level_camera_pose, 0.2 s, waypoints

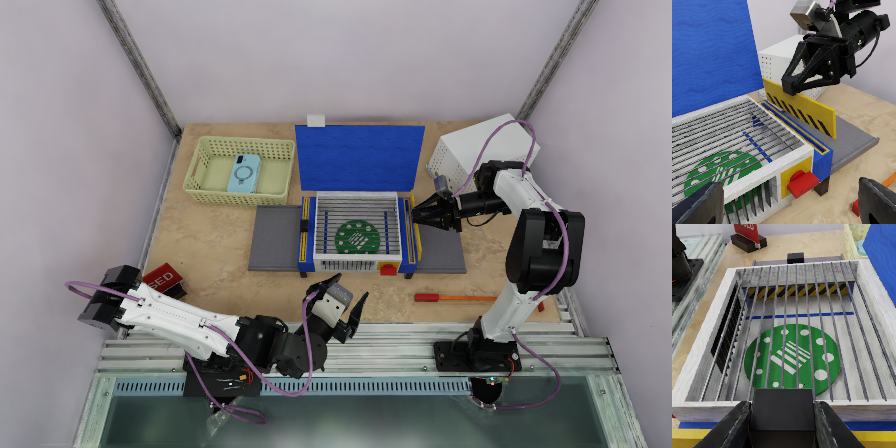R 193 765 463, -95 31 -2, 0 8 100, 26. L 20 698 252, 59 14 80, 80 1 -59, 60. Camera 949, -1 87 50, 100 1 0
R548691366405531498500508600026 L505675313559514580580501441060

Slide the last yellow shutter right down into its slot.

R548690367403525500501507600000
